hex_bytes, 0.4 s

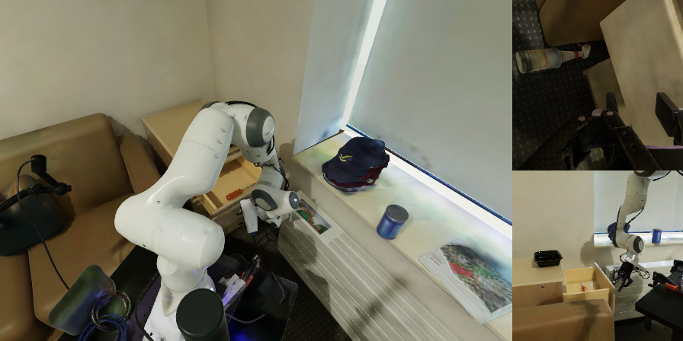R -76 1073 786, -64 71 28, -24 -53 81, 40. Camera 938, 0 70 72, 100 0 0

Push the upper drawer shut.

8038097FD8018087FA8B6
